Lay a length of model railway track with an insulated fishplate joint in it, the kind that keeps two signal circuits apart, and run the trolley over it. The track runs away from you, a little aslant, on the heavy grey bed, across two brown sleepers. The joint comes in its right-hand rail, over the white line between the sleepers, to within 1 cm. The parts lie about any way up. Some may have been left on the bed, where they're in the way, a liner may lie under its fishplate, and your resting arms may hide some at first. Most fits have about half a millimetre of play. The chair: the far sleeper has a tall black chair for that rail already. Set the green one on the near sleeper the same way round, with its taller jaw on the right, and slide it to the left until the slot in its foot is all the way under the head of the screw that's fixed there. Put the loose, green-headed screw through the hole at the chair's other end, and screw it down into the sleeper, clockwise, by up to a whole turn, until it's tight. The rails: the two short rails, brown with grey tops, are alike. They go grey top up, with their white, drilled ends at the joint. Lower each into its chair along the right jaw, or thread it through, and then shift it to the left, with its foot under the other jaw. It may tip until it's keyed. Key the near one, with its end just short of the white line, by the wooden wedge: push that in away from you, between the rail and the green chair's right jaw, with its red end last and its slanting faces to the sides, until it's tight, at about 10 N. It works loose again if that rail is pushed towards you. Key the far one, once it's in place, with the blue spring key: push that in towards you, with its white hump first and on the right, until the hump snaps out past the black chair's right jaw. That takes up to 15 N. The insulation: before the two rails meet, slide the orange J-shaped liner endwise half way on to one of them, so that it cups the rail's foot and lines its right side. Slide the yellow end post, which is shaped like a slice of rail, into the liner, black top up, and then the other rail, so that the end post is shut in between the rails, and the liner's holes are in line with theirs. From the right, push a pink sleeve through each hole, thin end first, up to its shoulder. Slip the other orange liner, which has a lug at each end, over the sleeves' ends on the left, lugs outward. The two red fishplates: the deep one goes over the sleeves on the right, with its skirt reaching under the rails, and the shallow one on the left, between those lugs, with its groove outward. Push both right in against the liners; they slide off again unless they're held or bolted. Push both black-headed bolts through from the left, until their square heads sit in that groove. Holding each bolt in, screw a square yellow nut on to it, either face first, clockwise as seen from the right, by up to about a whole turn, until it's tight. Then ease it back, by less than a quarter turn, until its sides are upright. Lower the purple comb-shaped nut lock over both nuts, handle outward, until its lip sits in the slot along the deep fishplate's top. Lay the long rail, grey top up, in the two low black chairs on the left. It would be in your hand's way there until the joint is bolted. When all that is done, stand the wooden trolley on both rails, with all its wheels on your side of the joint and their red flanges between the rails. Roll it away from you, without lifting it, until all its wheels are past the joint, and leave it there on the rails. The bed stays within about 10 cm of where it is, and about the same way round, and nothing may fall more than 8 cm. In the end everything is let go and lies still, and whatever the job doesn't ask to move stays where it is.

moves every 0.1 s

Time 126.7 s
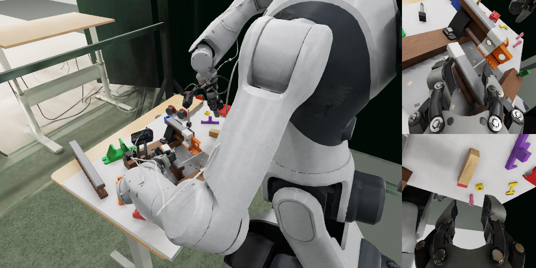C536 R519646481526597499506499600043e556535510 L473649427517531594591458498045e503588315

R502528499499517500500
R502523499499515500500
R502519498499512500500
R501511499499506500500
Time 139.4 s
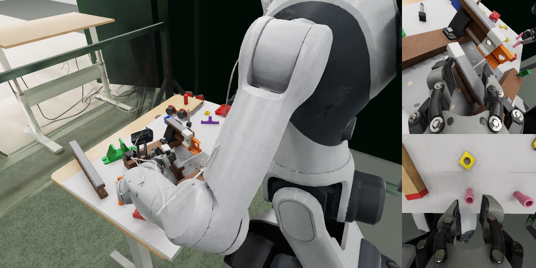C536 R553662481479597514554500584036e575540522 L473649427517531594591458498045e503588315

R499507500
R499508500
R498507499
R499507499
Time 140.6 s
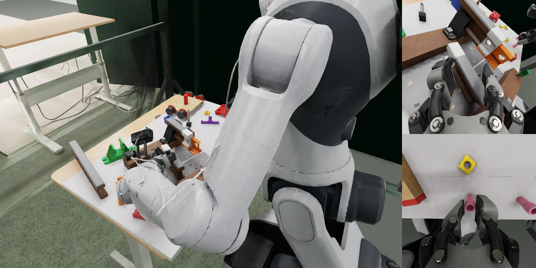C536 R552666481478596514554500584018e573543521 L473649427517531594591458498045e503588315

R501501499499500500483
hold
hold
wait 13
R499488499499501500490
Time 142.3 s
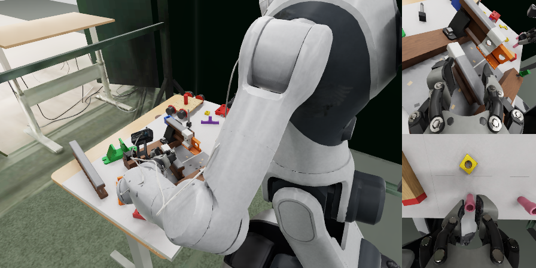C536 R552665481478597513554501584018e574542522 L473649427517531594591458498045e503588315

R497476498
R487479495492504504490
R480488491486507508490
R477492494486508508490
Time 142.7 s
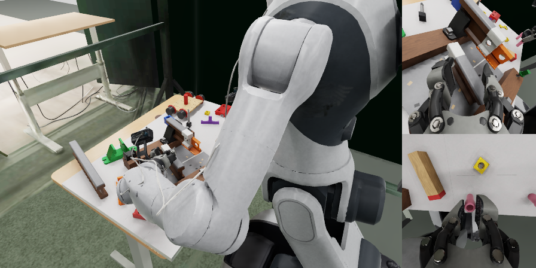C536 R547659477472596500559517579018e580536524 L473649427517531594591458498045e503588315

R477493494485507508490
R476493494485507508490
R477494494485508508490
R475493493485508508490
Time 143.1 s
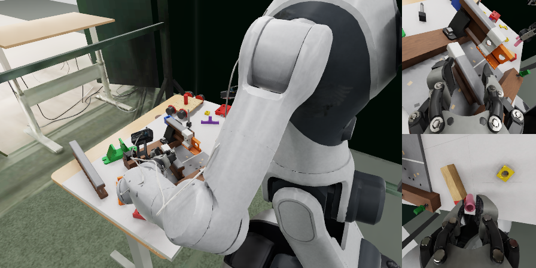C536 R538656473460590482563541566018e588537525 L473649427517531594591458498045e503588315

R477494492485508508490
R477495491485508508490
R478497491485508507490
R478497491485507507490
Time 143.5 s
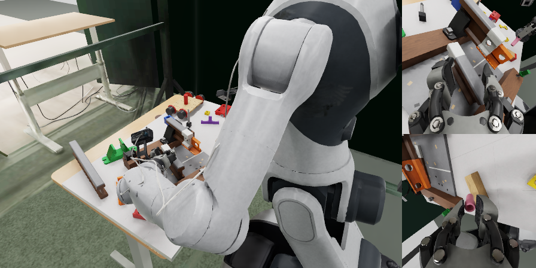C536 R528654469447578468563562547018e592541526 L473649427517531594591458498045e503588315

R478497490484507507490
R478498490484508507490
R479499491485508508490
R480500490485507507490
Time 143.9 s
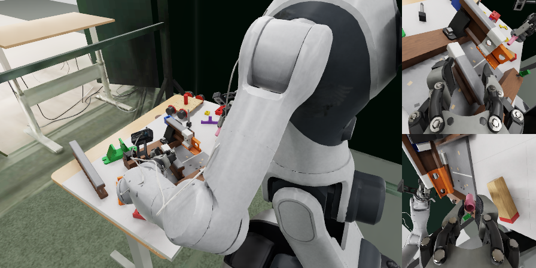C536 R519652465434562458558578524018e592549526 L473649427517531594591458498045e503588315

R480501489484507507490
R478500488484506508490
R479502488484506507490
R479502488485507507490
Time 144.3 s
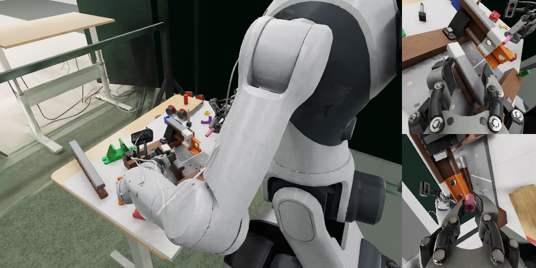C536 R509651462423543453549587498018e589559524 L473649427517531594591458498045e503588315

R479502487485507507490
R488502490491503504490
R489502491492502503490
R485498492489504505490e502523491
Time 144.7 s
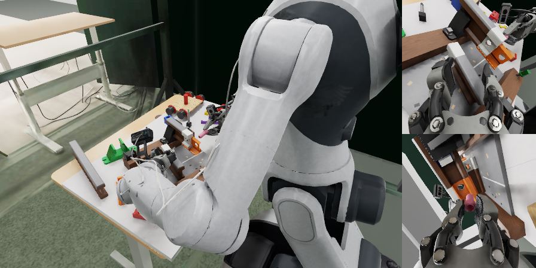C536 R503651459417529452542589482018e587568521 L473649427517531594591458498045e503588315

R486500491490504505490e504525490
R493501495494503502490
R494501495496502502490
R491499495495502503490
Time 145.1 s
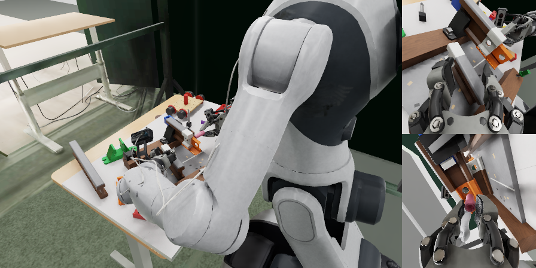C536 R500651457414521454537589472018e588574518 L473649427517531594591458498045e503588315

R492499494494502502490
R492499495495502502490e507515493
R492499495495502502490e509516493
R493500498495503502490
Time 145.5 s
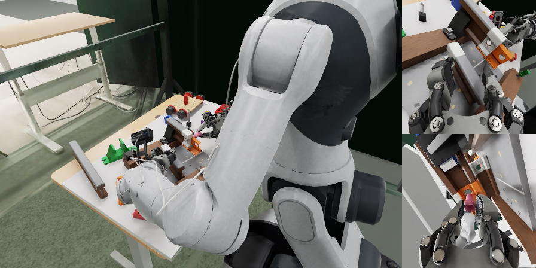C536 R497651456412515455533588465018e589579515 L473649427517531594591458498045e503588315

R495500499496502502490
R497499497
R498499498
R498499499
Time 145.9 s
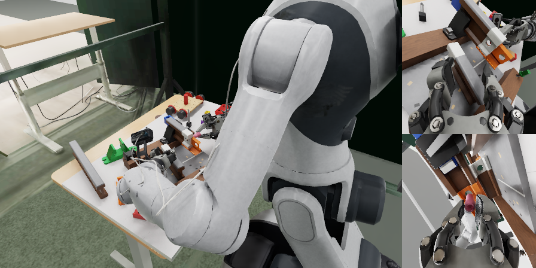C536 R497652455411513455531587462018e589581514 L473649427517531594591458498045e503588315

R498499499
R498499499
R498498499
R498498499
R499498499
R499498499
R498498499
R498498499
R498498499
R499498499
R496498498500500500490
R493497497501499499490
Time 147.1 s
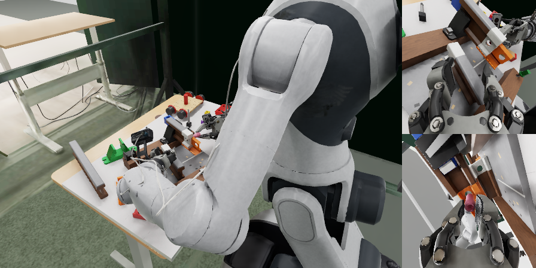C536 R496652455411513455532587462018e589581514 L473649427517531594591458498045e503588315

R493497496
R495496498
R498498499e504502499
R498498499e505502500
